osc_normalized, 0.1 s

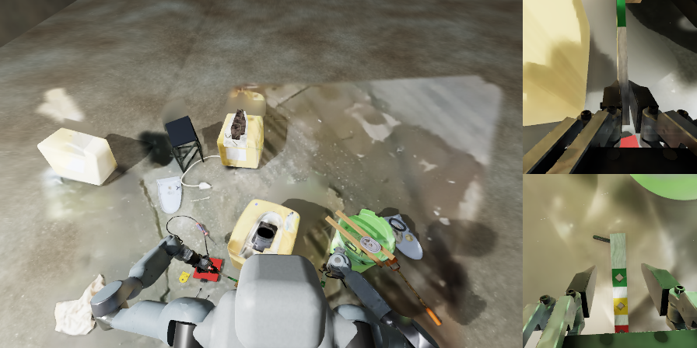R 328 -325 113, 15 -5 -99, -36 -93 -1, 47. L 281 270 199, -20 -71 -67, -92 36 -11, 9. Camera -57 26 1475, 62 3 -79, 4 -100 -1

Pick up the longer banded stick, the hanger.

[-0.012, -0.010, -0.017, -0.006, 0.006, 0.002, 0.05, -0.036, -0.047, -0.174, 0.052, 0.015, 0.001, 1.00]
